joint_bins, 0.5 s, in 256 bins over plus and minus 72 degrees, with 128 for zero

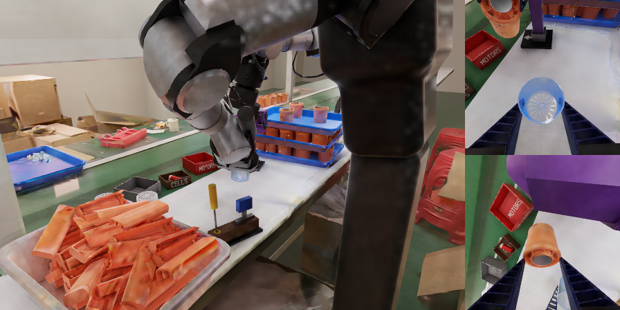R joints -76 -41 68 -103 -59 79 53, 410 -44 158, 31 3 -95, -85 -43 -29, 54. L joints -44 66 -82 -114 -6 11 35, 314 53 80, 36 -72 -59, -91 -41 -5, 54. Camera -192 761 439, 57 -75 -34, -80 -60 -1

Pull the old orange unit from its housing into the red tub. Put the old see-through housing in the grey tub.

130 149 129 178 148 103 108 30 122 132 138 141 140 134 116 33
